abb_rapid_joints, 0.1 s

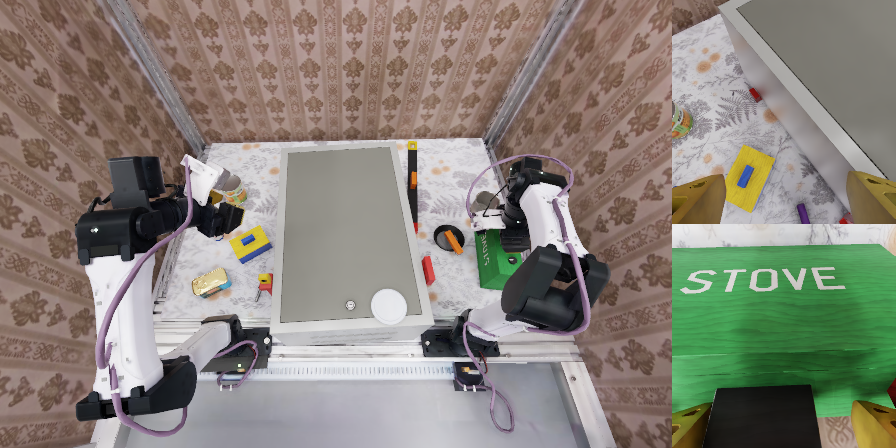R joints -21 88 73 -69 17 -103, 257 -448 142, 0 -32 -95, 99 -12 4, 66. L joints 2 60 89 -77 28 27, 233 249 343, 62 -40 -67, -54 -84 1, 59. Camera -108 3 845, 50 3 -87, 0 -100 -3
T_ROB_R: MoveAbsJ [-20.6,87.9,73.4,-69.0,17.2,-102.7], vmax, fine, tool0;
T_ROB_R: g_MoveTo 65.7;
T_ROB_L: MoveAbsJ [2.3,60.3,88.9,-76.9,27.8,27.3], vmax, fine, tool0;
T_ROB_L: g_MoveTo 59.3;

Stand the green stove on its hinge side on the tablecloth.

T_ROB_R: MoveAbsJ [-20.6,88.0,74.4,-71.5,17.2,-102.8], vmax, fine, tool0;
T_ROB_R: g_MoveTo 66.0;
T_ROB_L: g_MoveTo 60.4;
